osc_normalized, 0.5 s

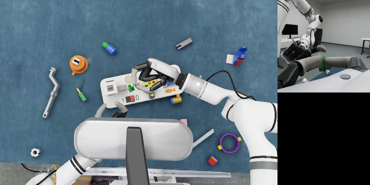R 351 55 271, -56 80 21, 82 57 4, 1, tips 1 99 114, -16 104 146, -14 79 81, -30 80 71, -46 83 61. L 295 128 255, 97 17 18, 23 -91 -34, 26, tips 0 91 123, 20 116 146, 18 80 82, 34 81 71, 54 79 71. Camera 199 41 1120, 15 0 -99, 1 -100 0

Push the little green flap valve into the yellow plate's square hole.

[0.000, 0.000, 0.000, 0.000, 0.000, 0.000, 1.00, 0.000, 0.000, 0.000, 0.000, 0.000, 0.000, 0.000, 0.000, 0.000, 0.000, 0.000, 0.000, 0.000, 0.000, 0.000, 0.053, -0.231, 0.039, 0.369, -0.385, 0.099, 0.36, 0.000, 0.000, 0.000, 0.000, 0.000, 0.000, 0.000, 0.000, 0.000, 0.000, 0.000, 0.000, 0.000, 0.000, 0.000]
